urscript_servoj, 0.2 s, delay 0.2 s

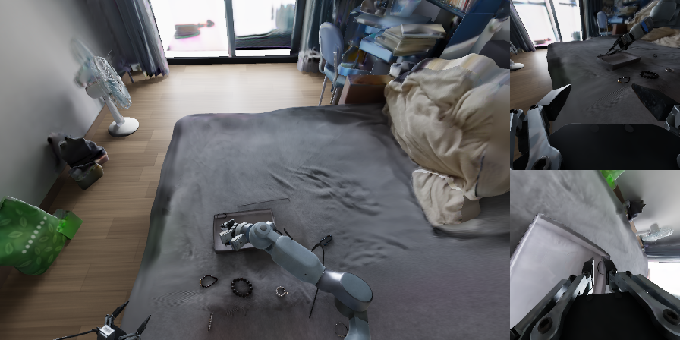R joints 14 78 -51 69 -3 -9 -40, 658 200 80, 42 63 -65, 58 36 73, 17. L joints 119 -64 -97 -117 -48 17 59, 301 442 154, 88 -39 -26, -39 -92 2, 101. Camera 151 24 1113, 64 2 -76, 3 -100 0
servoj([0.2395, 1.3648, -0.8880, 1.1973, -0.0586, -0.1654, -0.7043]) # right
rq_move(213) # right
servoj([2.0708, -1.1188, -1.7001, -2.0427, -0.8409, 0.2883, 1.0237]) # left
rq_move(0) # left

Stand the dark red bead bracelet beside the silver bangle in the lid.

servoj([0.2785, 1.3937, -0.8158, 1.1795, 0.1381, -0.2854, -0.9460]) # right
rq_move(212) # right
